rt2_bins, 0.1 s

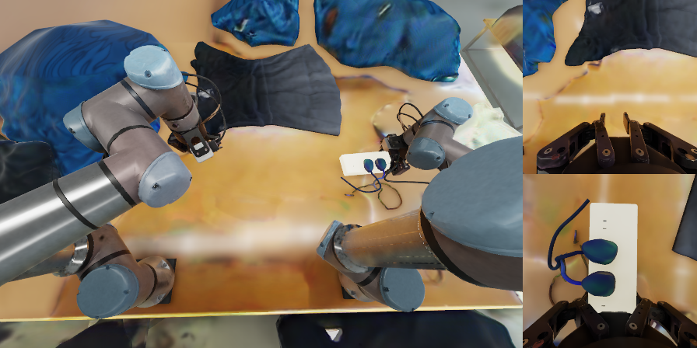R 407 -509 74, 0 0 -100, 100 8 0, 81. L 369 162 234, 2 -1 -100, 2 -100 1, 39. Camera 77 -8 764, 38 -2 -92, -2 -100 1

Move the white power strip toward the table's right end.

0 128 118 122 128 128 128 137 128 128 128 128 128 128 141
